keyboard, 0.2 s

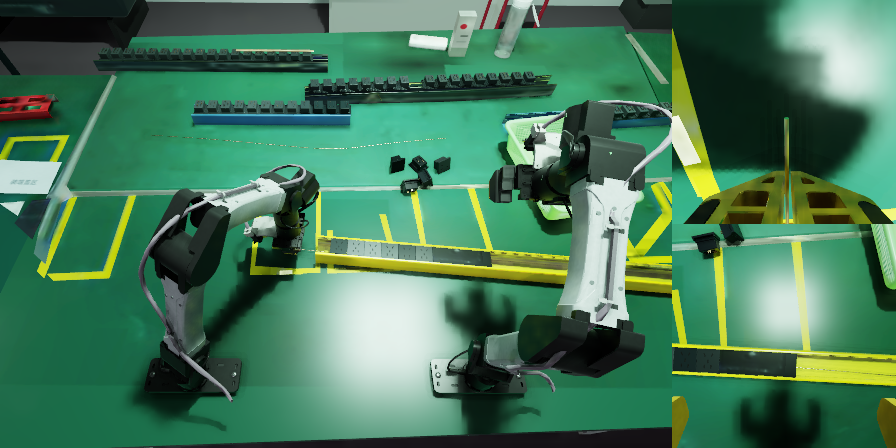R 370 593 463, 3 88 48, 100 -1 -4, 94. L -107 874 500, 0 100 3, 10 -3 99, 2. Camera 907, 1 84 55, 100 -1 0

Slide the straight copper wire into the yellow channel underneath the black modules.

L> x2
